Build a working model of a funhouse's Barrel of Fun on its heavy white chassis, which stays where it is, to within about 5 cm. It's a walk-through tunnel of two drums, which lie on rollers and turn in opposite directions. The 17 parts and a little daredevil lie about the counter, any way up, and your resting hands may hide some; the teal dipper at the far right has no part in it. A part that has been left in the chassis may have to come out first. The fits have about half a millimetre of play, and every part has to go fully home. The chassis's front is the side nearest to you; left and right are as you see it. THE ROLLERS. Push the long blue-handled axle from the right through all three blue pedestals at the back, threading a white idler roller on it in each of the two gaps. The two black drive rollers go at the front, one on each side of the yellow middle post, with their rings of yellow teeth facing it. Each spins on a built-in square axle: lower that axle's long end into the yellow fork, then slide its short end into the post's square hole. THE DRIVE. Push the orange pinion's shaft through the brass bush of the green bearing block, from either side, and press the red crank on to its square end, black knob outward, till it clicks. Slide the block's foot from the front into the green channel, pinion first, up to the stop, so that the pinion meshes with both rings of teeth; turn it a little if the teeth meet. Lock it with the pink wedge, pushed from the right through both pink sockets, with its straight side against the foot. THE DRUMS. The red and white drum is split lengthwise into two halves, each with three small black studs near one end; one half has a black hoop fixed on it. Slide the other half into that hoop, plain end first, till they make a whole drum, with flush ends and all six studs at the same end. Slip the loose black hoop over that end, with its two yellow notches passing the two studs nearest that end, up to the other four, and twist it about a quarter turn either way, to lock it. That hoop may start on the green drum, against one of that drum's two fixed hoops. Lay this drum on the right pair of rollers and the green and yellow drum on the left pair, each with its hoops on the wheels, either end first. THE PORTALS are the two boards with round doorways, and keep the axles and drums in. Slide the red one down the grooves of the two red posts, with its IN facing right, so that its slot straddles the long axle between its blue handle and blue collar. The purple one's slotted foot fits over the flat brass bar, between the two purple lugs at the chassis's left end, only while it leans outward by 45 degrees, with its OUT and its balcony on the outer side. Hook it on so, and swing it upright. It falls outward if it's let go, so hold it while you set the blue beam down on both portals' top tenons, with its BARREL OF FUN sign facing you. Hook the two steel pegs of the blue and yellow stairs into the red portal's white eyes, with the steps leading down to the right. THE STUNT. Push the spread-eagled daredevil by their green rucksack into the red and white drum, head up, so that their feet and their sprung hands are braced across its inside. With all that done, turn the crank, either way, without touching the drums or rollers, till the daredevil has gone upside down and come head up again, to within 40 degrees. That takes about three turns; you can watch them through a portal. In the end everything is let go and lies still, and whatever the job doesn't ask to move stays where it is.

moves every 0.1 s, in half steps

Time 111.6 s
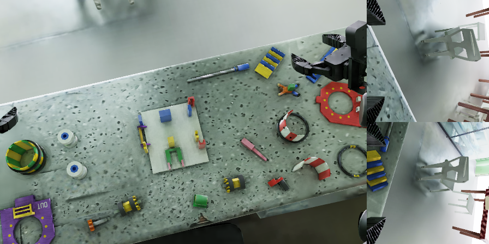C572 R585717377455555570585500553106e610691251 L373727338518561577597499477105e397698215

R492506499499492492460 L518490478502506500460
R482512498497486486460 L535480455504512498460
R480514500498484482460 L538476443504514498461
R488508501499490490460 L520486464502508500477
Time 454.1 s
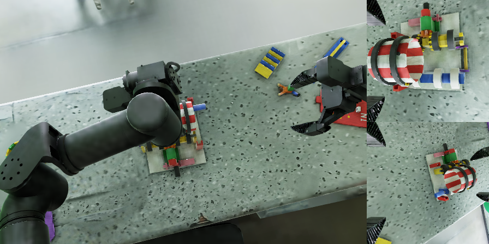C572 R566706324443582505509500600106e632642242 L498719326524597505488497599105e430668271

L468488495511532507500
L467502493511536507500
L469502493511536507500
L469504493511534507500
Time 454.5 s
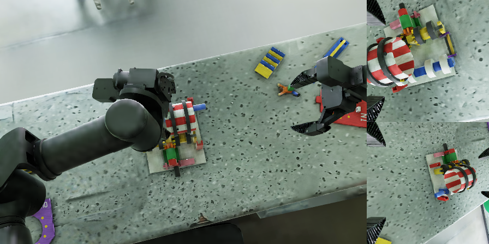C572 R566706324443582505509500600106e632642242 L491719325521598508514489598105e420667268

L469504493513536507500
L466504495513536507500
L467504493511534507500
L469504493511534507500
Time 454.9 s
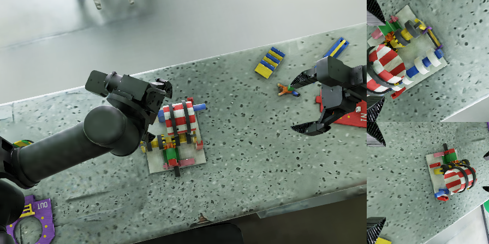C572 R566706324443582505509500600106e632642242 L485720323518598511540482590105e410666263

L468502495511536507500
L468504495511536507500e458480478
L466504495513534507500
L467502493513534507500
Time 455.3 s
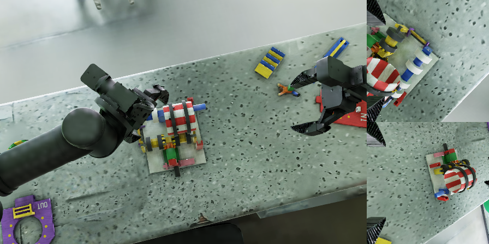C572 R566706324443582505509500600106e632642242 L479721322517597515563477575105e402663259

L467502493511534507500
L469504493511536507500
L468504495511536507500
L464504497511534507500
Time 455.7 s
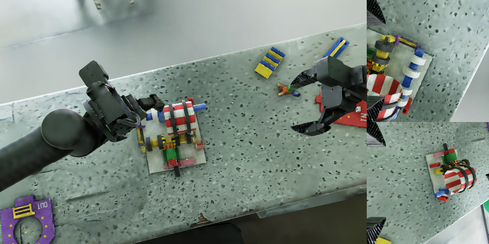C572 R566706324443582505509500600106e632642242 L473722320517597519581476553105e396660254

L464502497513532507500
L464504497513534507500
L466504495511534507500
L466504495511534509500
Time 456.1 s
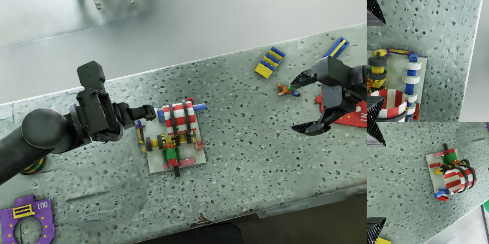C572 R566706324443582505509500600106e632642242 L466722319517596524593476528105e391657250

L466502495511534509500
L466502497511534507500
L464504497511534507500
L464504497511534507500
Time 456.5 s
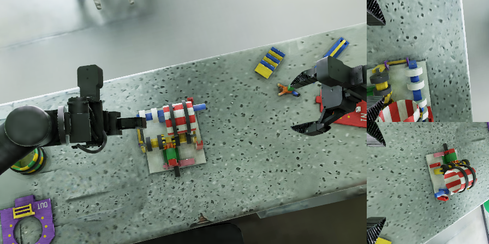C572 R566706324443582505509500600106e632642242 L460723318519594527598480500105e388655247

L466502497511534507500
L466502497511532507500
L468502495511532507500
L468500497513534507500
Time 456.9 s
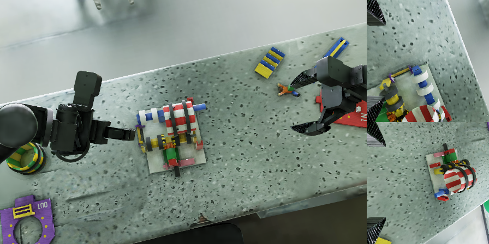C572 R566706324443582505509500600106e632642242 L454725316521593530596486474105e386653244

L468498497513534507500
L468498495511534507500
L470498495512536505500
L470498495512534505500
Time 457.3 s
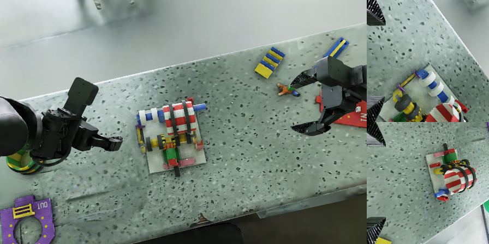C572 R566706324443582505509500600106e632642242 L447725316525591532586494449105e383652240

L471500493511534507500
L473500491509536507500
L471500489507536509500
L469502491505536509500
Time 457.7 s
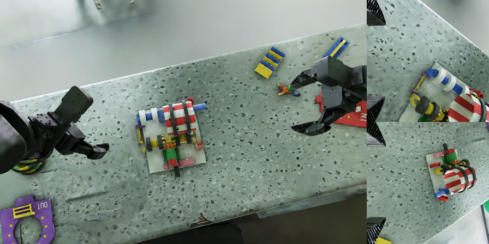C572 R566706324443582505509500600106e632642242 L441726314529591530569502428105e380650235

L471504489503536508500
L469504489503536508500
L469504489503536508500
L467506489503536510500
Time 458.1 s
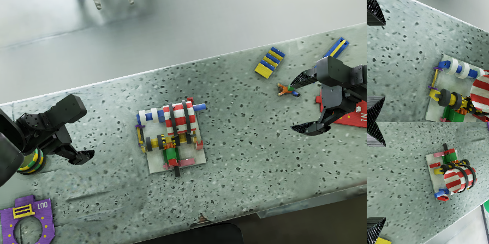C572 R566706324443582505509500600106e632642242 L434727312530592524547508412105e378648229

L469506489503536510500
L469506489501536508500
L467506491501536508500
L462506494503536508500
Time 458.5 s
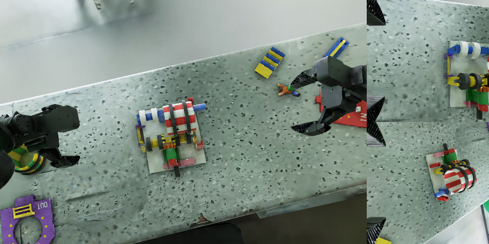C572 R566706324443582505509500600106e632642242 L428728310530594517520512403105e376647225

L465506493503536508500e494510481
L463506492501534508500e496512483
L467506493501534508500
L464506495503534508500
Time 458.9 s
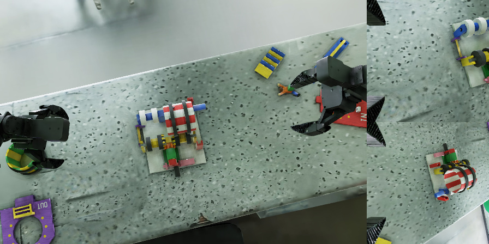C572 R566706324443582505509500600106e632642242 L421729309528595511492514401105e375648223

L465506493503536508500
L463506492503534508500
L463504492503534508500
L463504492501536508500
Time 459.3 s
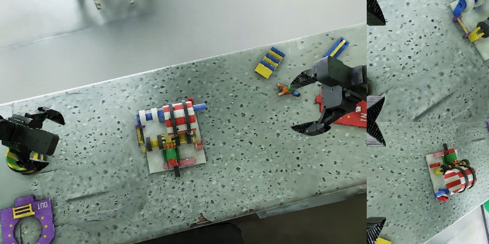C572 R566706324443582505509500600106e632642242 L414730307524597506465515407105e375648223

L464504495501536508500
L466504497503534508500
L464504497503534508500
L464504495503536508500
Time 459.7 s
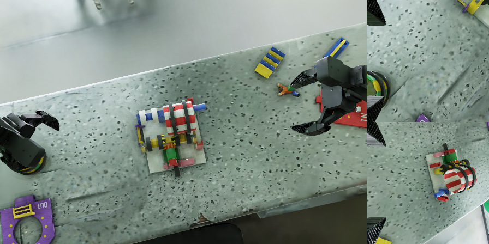C572 R566706324443582505509500600106e632642242 L407731305520598502441513421105e376648226

L464504495503536510500
L466504495503536510500
L468504497503536508500
L466504497503536508500
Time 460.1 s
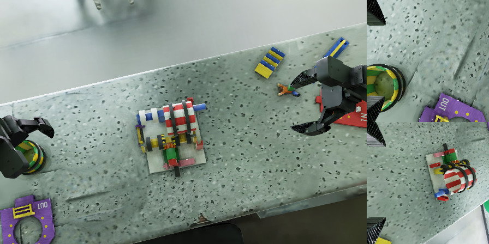C572 R566706324443582505509500600106e632642242 L400732304513599500420510440105e378648230

L466504497501536508500
L466502497501536508500e510510523
L466502497503536508500e510510519
L474502497503532506500
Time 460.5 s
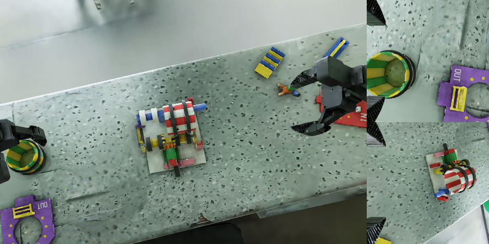C572 R566706324443582505509500600106e632642242 L392733302506600498407505464105e380649234

L478500498504526504500
L482500500504522504500
L490498501502512502500
L496498502500510500500
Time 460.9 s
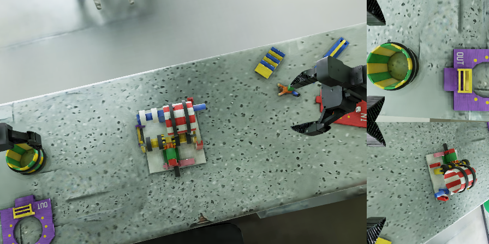C572 R566706324443582505509500600106e632642242 L389733301503600499403503477105e381649236

L490500499502514502500
L488500501502516504500
L490500499502516504500
L494500501502514502500
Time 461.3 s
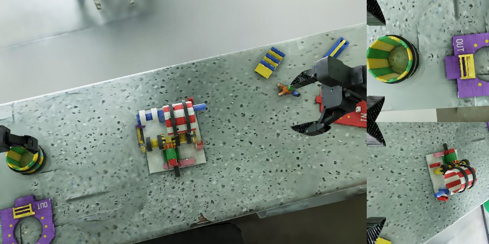C572 R566706324443582505509500600106e632642242 L386734301500600500401500487105e381649237

L498498502500506500500e500486502
L502498502e500486502
hold
hold
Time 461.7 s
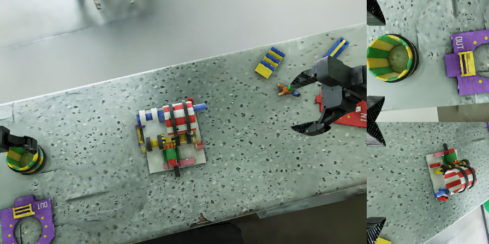C572 R566706324443582505509500600106e632642242 L385734301500600499401500489105e381648238

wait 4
L504510500502502500500
L508520501
L506528499
L504532498
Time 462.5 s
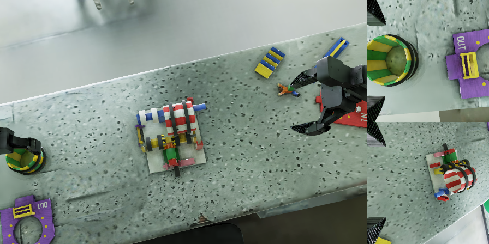C572 R566706324443582505509500600106e632642242 L386738301500600500401500490105e381649237

L502532498
L502528500e502498504
L502522500e503494506
L498512498
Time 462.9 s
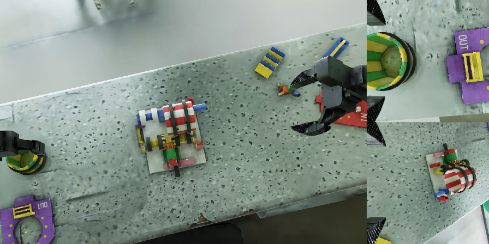C572 R566706324443582505509500600106e632642242 L387743301500600500401500489105e382650238

L500510498
L500512502
L500516500
L500516498
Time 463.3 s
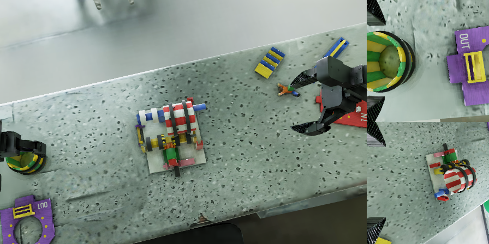C572 R566706324443582505509500600106e632642242 L387745301500600501401500490105e382650238

L498516498
L500512500
L500506500e502490504
Le502488504
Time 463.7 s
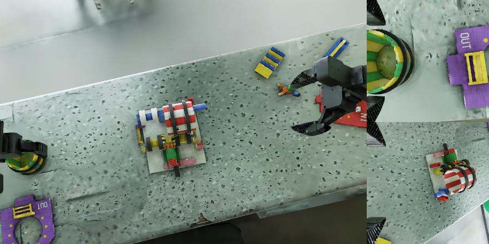C572 R566706324443582505509500600106e632642242 L387747301500600500401500489105e382650238

hold
hold
hold
hold
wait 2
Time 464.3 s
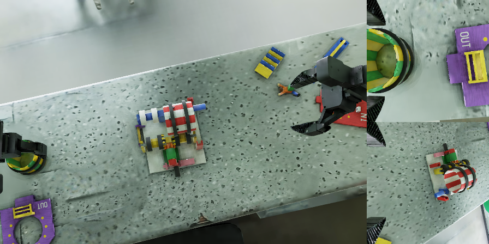C572 R566706324443582505509500600106e632642242 L387747301500600500401500490105e382649238

L500500500500502500460
L500500500500502500460
L500500498500500500460
L500500498500500500460
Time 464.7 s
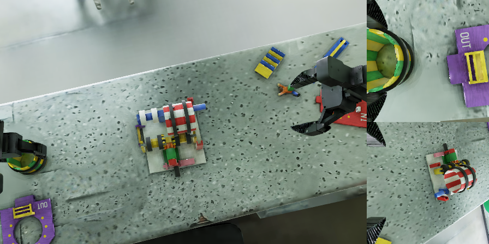C572 R566706324443582505509500600106e632642242 L387747301500600500400500490096e382649238

L498500500500500500460
L496500500500500500460
hold
L496500498
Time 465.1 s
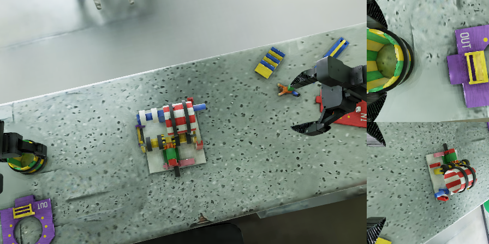C572 R566706324443582505509500600106e632642242 L387747301501600501400501491096e382649238

L496500498
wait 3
L498474500
L498450500
L499436506
L500436504
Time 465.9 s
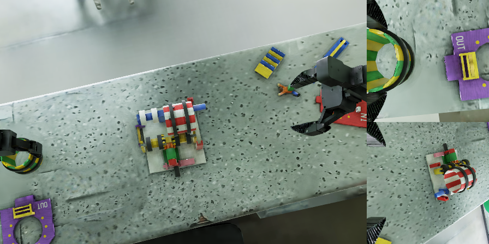C572 R566706324443582505509500600106e632642242 L387738301501600500400500491096e381646238

L500462504
L498488502
hold
hold
hold
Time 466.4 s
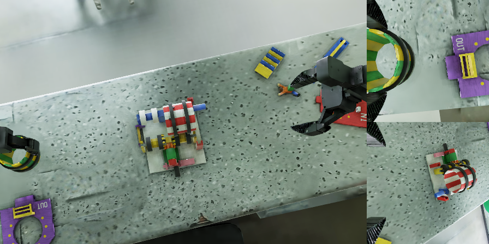C572 R566706324443582505509500600106e632642242 L387735301500600501400501490096e381645238

R526516505499500492460 L516498504495494493490
R549532509498502484460 L532498505489486487490
R559540510498504482460 L535498509487484485490
R560542508496502483461 L531498509487484485490
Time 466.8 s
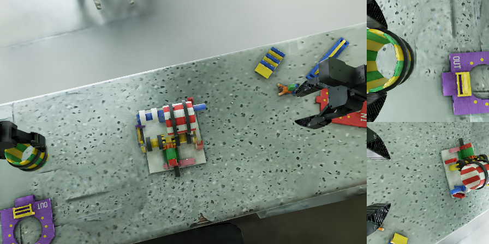C572 R576712326453588505510500600065e632643242 L394734302511599494402510481096e385645243

R562542508496502483476 L533498509487484485490
R560542508498502482486 L533498509487484485490
R560542506496502482495 L531498509487484487490e538496546
R558542508496504483500 L531500507487484487490e542500548
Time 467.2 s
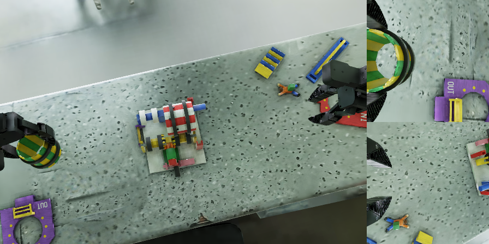C572 R588720328465594504511500599047e631645244 L402733304525596487407520469096e392645252

R558542508498504484500 L527498507487486487490
R560542506496502482500 L529500507485484487490
R560542506496502482500 L533502507485484487490
R558542508496502483500 L526502501489484491490
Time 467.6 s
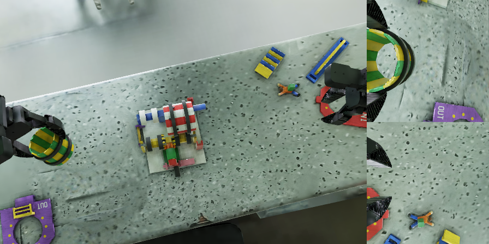C572 R601728330478597503513500599047e630647246 L411732306538591483414527456096e399647259

R534526501497502490500 L508502499494490497490
R508510499 L494504495
hold
hold
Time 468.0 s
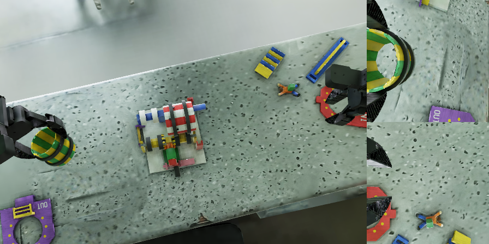C572 R603730330480598502513500599047e630648247 L412732305538591483416527454096e399647260

hold
hold
L524498506493490489490
L547494511484480478490
L548504505478480476490e507600487
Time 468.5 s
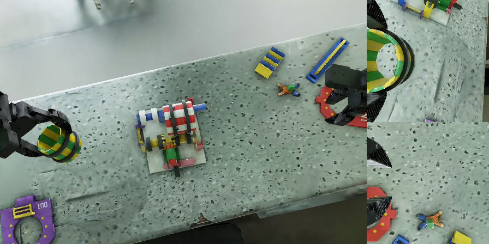C572 R603730330481598502514501599047e630648247 L417730307546587482421530446096e400652259

L558504506475476469490e504592482
L567498511475470463490e502572482
L573496509475470463490e500548484
L567496509479476470490
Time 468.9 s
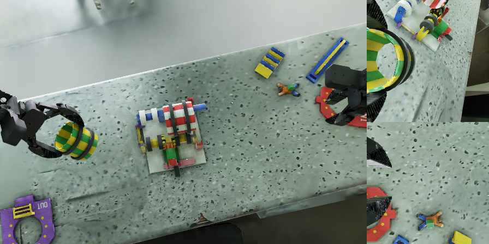C572 R603730330481598502514501599047e630648247 L429730310567572480440535428096e400663257

L563490512483478472490
L557494510481478472490
L557494512481478472490
L559496510482478474490
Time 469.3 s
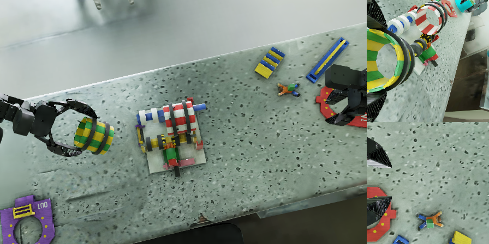C572 R603730330481598502514501599047e630648247 L442728313583554484461534414096e399666255

L559494512482478474490
L555494509480478474490
L557494510480478474490
L557494510480478474490
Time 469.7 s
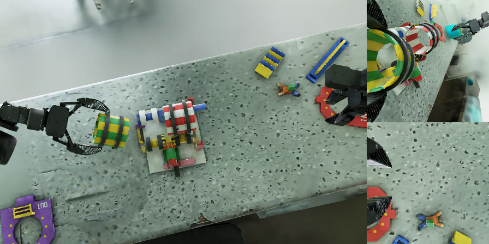C572 R603730330481598502514501599047e630648247 L453726316593536493483527405096e397667253

L559494510482478474490
L557494510482478474490e492522481
L557494510480480474490e494526479
L553490511482480474490
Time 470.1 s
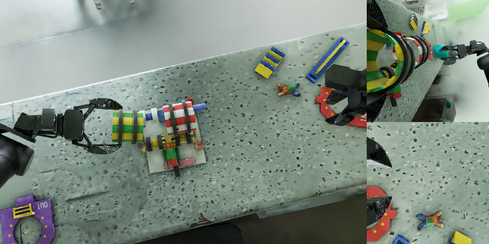C572 R603730330481598502514501599047e630648247 L465725319598518505502515401096e396671249

L547490509486482479490
L536494505490486483490
L520496502495494489490
L518498502495494491490
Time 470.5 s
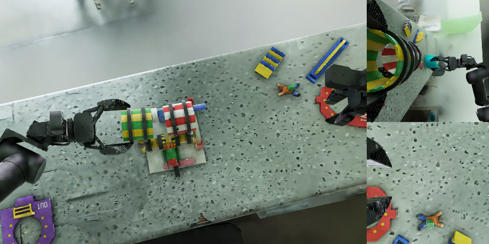C572 R603730330481598502514501599047e630648247 L470724320599509513512508401096e396673248

L520496506495492491490
L520498502495494491490
L518496504495494491490
L518496504495494493490
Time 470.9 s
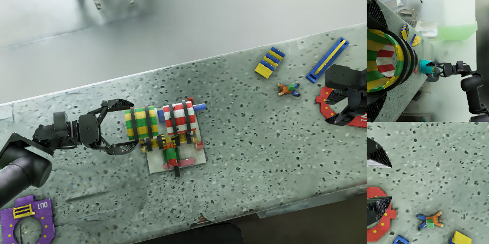C572 R603730330481598502514501599047e630648247 L474724321598504518518503402096e396674247

L518496504495496493490
L516496504497496492490
L512498501498496496490
L508498499
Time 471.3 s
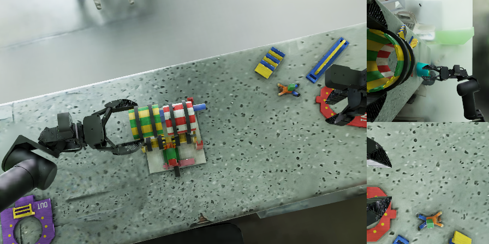C572 R603730330481598502514501599047e630648247 L476723321598501520520500402096e396675247

hold
hold
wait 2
L504506502
L506512503
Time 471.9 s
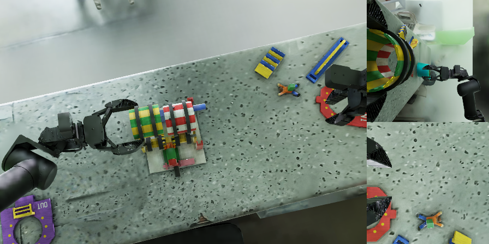C572 R603730330481598502514501599047e630648247 L477724321598501521521500402096e396675247

L508514501
L508512501
L506510503
L504512502
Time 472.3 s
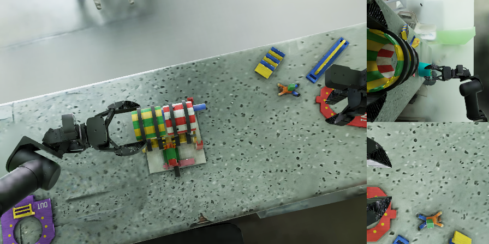C572 R603730330481598502514501599047e630648247 L478727321598501520520500402096e398677248

L502510502
L502512500
L500512502
L502512502
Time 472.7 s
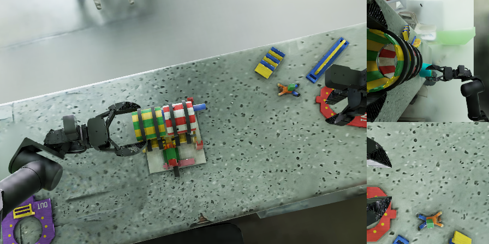C572 R603730330481598502514501599047e630648247 L478729322598501521521501402096e400679248

L502508500
L500500500
hold
hold
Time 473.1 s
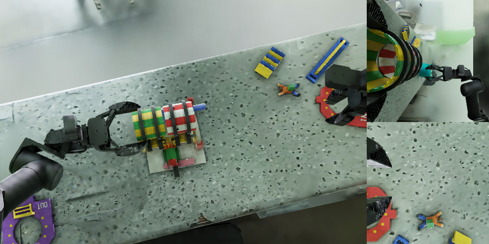C572 R603730330481598502514501599047e630648247 L478729322598501520520501402096e400679248

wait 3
L500500500
L506500501
L510500501
L508500501
